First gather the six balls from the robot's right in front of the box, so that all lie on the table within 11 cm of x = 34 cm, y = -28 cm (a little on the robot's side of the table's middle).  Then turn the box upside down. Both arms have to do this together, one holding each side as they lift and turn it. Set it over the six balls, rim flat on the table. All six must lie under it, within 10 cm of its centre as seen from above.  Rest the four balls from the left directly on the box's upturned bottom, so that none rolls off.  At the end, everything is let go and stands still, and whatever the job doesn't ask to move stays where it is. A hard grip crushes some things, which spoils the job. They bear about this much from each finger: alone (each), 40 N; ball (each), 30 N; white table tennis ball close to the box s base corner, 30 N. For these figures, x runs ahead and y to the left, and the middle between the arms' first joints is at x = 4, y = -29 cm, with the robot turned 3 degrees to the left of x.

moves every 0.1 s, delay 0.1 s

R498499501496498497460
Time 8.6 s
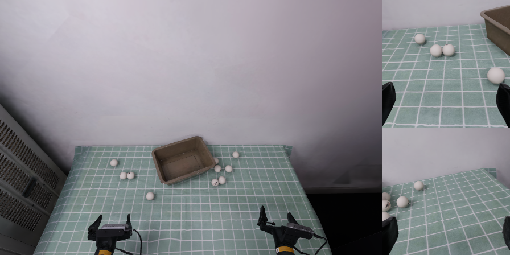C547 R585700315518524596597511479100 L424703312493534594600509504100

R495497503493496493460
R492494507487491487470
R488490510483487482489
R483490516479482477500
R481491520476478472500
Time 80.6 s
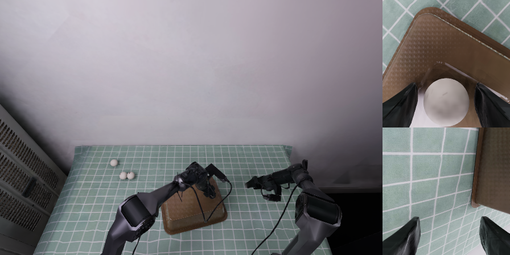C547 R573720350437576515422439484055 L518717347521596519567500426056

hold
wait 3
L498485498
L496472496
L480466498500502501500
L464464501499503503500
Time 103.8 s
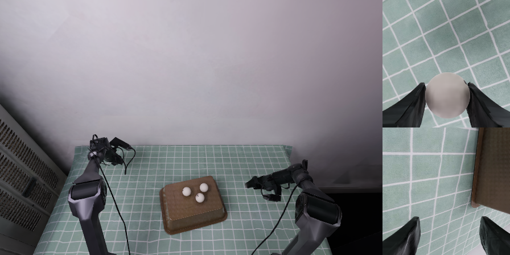C547 R573720350437576515422439484056 L405716385495596528588518456039

L570475451497507494500
L572483450497507493500
L574489450497508493500
L574493451498508493500
L574496453499508493500
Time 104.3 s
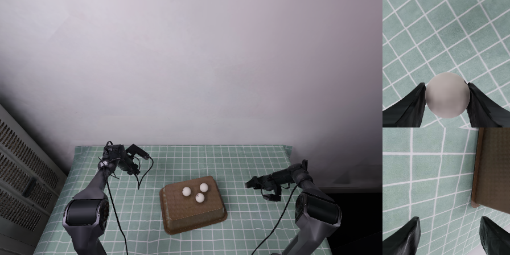C547 R573720350437576515422439484056 L435709364505597524582510444039

L574498455499507493500
L574499456499507494500
L573500456499506494500
L573502456500506494500
L572504456500505494500
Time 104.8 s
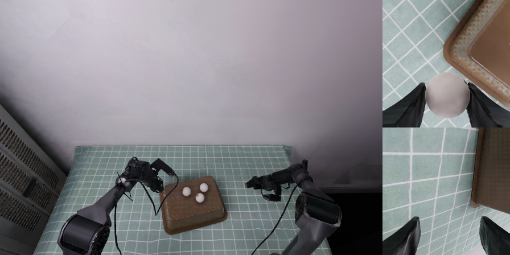C547 R573720350437576515422439484056 L466709345515597521575503433039

L564507462500504495500
L555509468500502496500
L540511477
L530515484
L517516492
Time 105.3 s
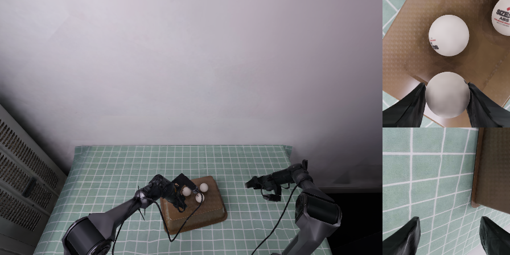C547 R573720350437576515422439484056 L489713331521596520572499430039

L509514497
L503509500
L501506501
L500504501
L500503501
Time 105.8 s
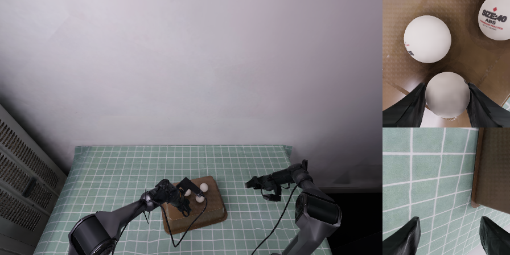C547 R573720350437576515422439484056 L491716330521596520572499431039

L500502501500501501517
L500502501500501501517
L500501501500501501509
hold
hold
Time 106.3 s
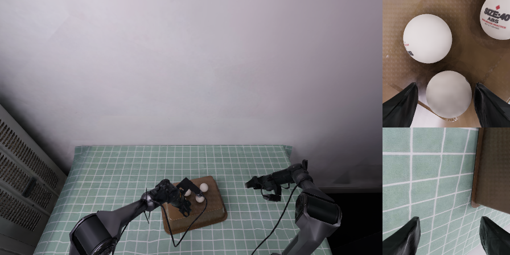C547 R573720350437576515422439484056 L491717330520596520572500431055

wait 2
L499489499
L497480497
L489468494499499500500
L481457492500498500500
L455467493500488500500
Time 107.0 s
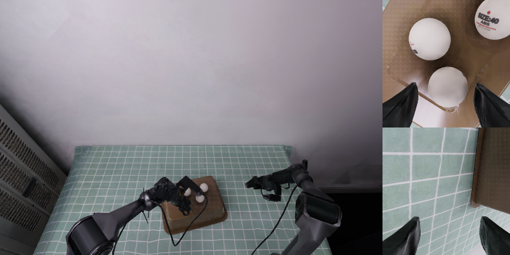C547 R573720350437576515422439484056 L489709329520596520572500430055

L432481496499478500500
L417495497498471501500
L412502496498468501500
L427504496498476501500
L442504496499484500500
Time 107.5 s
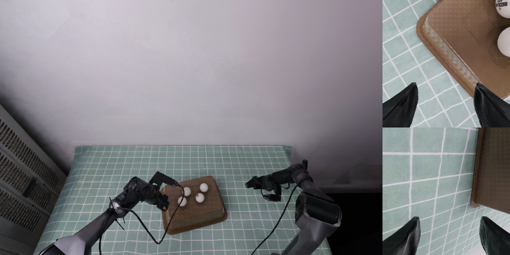C547 R573720350437576515422439484056 L460704329512596526591500459055

L467502496499493500500
L485501495
L496501495
L499501494
L499501495
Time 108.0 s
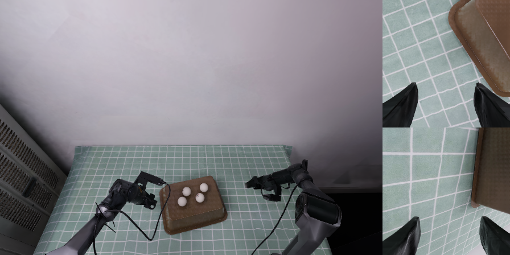C547 R573720350437576515422439484056 L451704330509596527593501463055

L499500495
L499500496
L499501497
L499501498
hold
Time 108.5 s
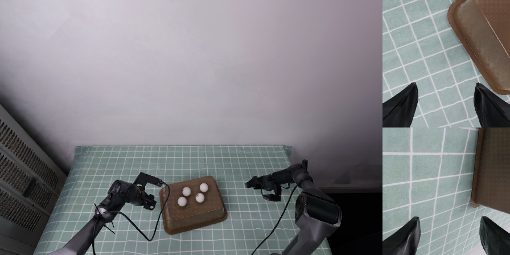C547 R573720350437576515422439484056 L451704329510596526593500464055

hold
hold
hold
hold
hold
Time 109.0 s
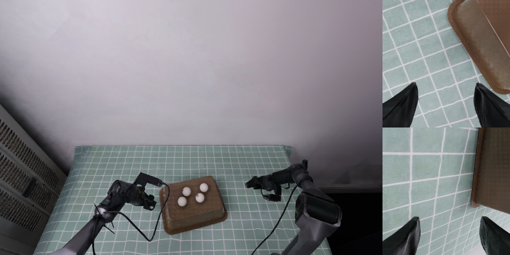C547 R573720350437576515422439484056 L451704328510596526593500464055

hold
hold
hold
hold
hold
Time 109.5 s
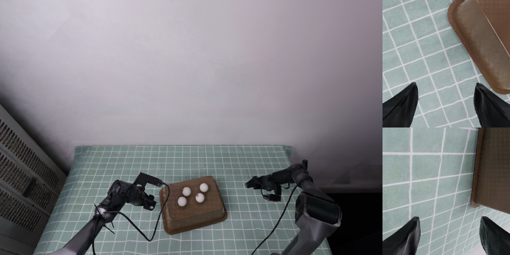C547 R573720350437576515422439484056 L451704328510596526593500464055

hold
hold
hold
hold
hold
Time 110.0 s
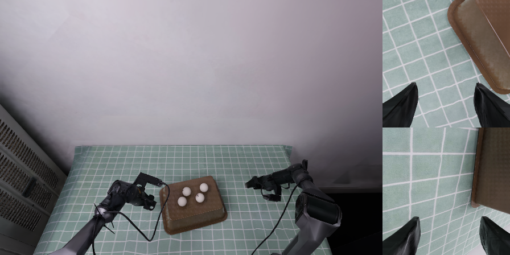C547 R573720350437576515422439484056 L451704328510596526593500464055

done
